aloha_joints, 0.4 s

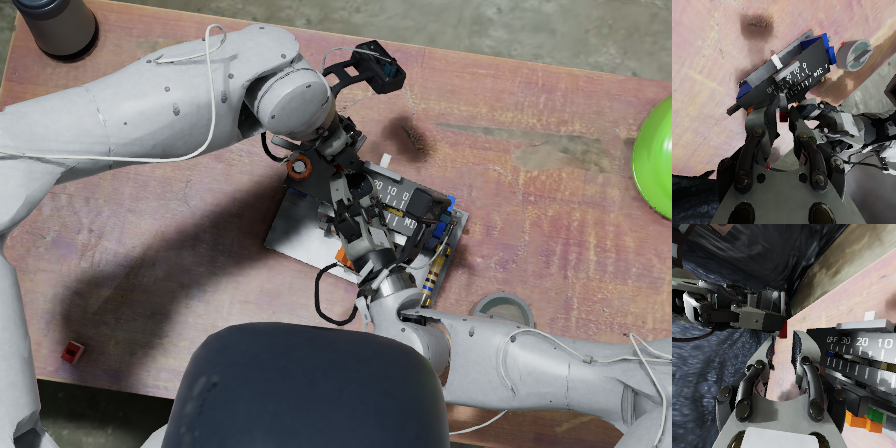R joints -29 -54 -21 -109 35 6 -61, 408 9 221, 87 47 -13, 14 -50 -86, 24. L joints -16 -71 27 -79 -31 2 -52, 439 9 237, -4 -33 -94, -68 -68 27, 11. Camera 181 -15 1303, 15 2 -99, 15 -99 0
[-0.278, -1.244, 0.468, -1.376, -0.544, 0.037, -0.904, 0.09, -0.507, -0.951, -0.362, -1.895, 0.604, 0.100, -1.058, 0.20]

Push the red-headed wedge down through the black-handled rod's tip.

[-0.278, -1.244, 0.468, -1.376, -0.544, 0.037, -0.905, 0.00, -0.502, -0.971, -0.351, -1.864, 0.617, 0.096, -1.042, 0.19]
